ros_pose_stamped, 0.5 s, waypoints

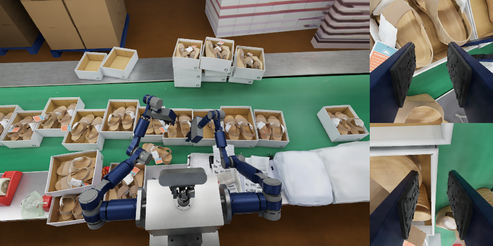R 504 -53 98, 3 42 -91, -100 7 0, 27. L 557 57 217, 11 -35 -93, -39 -87 29, 30. Camera -175 10 1300, 56 -3 -83, -5 -100 1
right_pose: {position: {x: 0.5036, y: -0.0535, z: 0.0981}, orientation: {x: -0.666, y: 0.714, z: 0.149, w: 0.158}}
right_gripper: {position: 0.0273}
left_pose: {position: {x: 0.5571, y: 0.0568, z: 0.2166}, orientation: {x: 0.964, y: -0.189, z: 0.090, w: 0.167}}
left_gripper: {position: 0.0303}

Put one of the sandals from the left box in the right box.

right_pose: {position: {x: 0.5052, y: -0.0553, z: 0.1834}, orientation: {x: -0.665, y: 0.714, z: 0.150, w: 0.157}}
right_gripper: {position: 0.0276}
